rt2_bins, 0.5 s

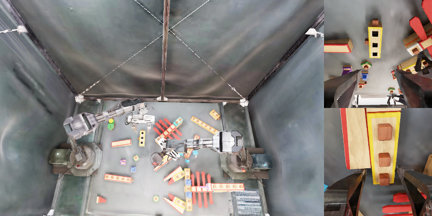R 58 -47 19, 5 -3 -100, 73 68 2, 47. L 144 119 135, -37 -3 -93, 4 -100 2, 56. Camera -220 17 1235, 43 -1 -90, 2 -100 2

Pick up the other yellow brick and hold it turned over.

0 128 128 128 128 128 128 80 139 128 103 129 130 122 43
